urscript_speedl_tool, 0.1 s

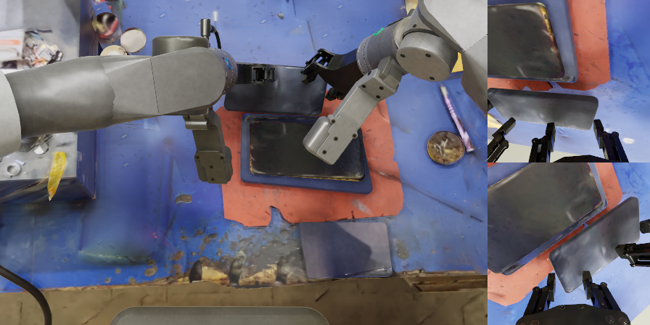R 134 816 344, -32 93 17, -83 -37 42, 35. L 26 816 359, 28 88 39, -96 25 12, 51. Camera 875, 3 96 27, 100 -3 0

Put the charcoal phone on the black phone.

speedl(in_tool([0.071, -0.076, -0.038, -0.04, -0.02, -0.06]), a=5) # right
rq_move(135) # right
speedl(in_tool([0.081, -0.054, -0.029, -0.05, -0.09, -0.07]), a=5) # left
rq_move(79) # left
